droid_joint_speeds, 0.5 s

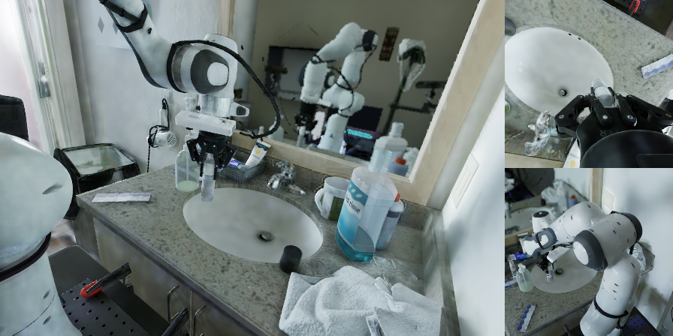R joints 12 -6 -7 -142 1 133 -17, 452 40 107, -4 1 -100, -33 94 3, 36. Camera -35 -369 403, 80 45 -39, 53 -84 11

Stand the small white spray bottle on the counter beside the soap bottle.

[0.05, -0.20, 0.14, -0.22, 0.02, 0.01, 0.18, 1.00]
